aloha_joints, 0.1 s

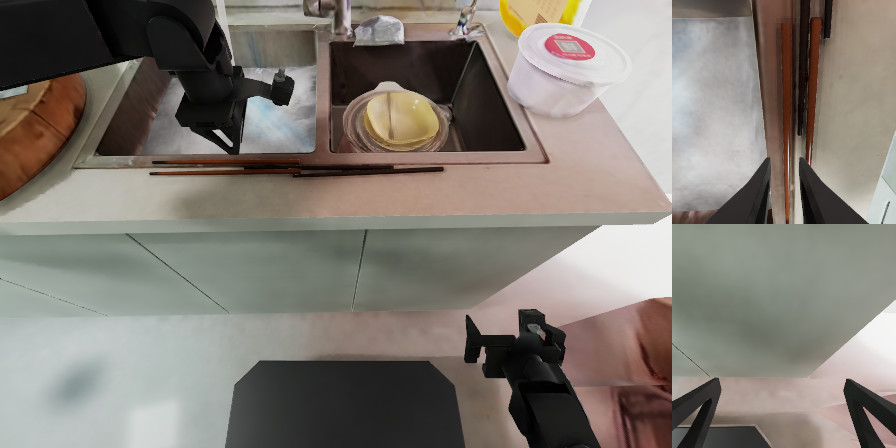R joints 38 7 -4 -108 -1 -2 14, 334 -269 -178, 83 -9 -54, -1 -99 14, 99. L joints 81 -41 -92 90 77 -40 -79, 550 179 45, -1 -3 -100, -100 0 1, 22. Torso joints 120. Base. Camera 218 23 377, 50 0 -87, 0 -100 0
[1.415, -0.710, -1.604, 1.565, 1.344, -0.703, -1.371, 0.22, 0.659, 0.124, -0.071, -1.890, -0.011, -0.027, 0.249, 0.99, 0.120, 0.000, 0.000, 0.000]

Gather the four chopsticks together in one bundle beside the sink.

[1.423, -0.710, -1.650, 1.551, 1.325, -0.703, -1.310, 0.22, 0.659, 0.124, -0.071, -1.890, -0.011, -0.027, 0.249, 0.99, 0.120, 0.000, 0.000, 0.000]
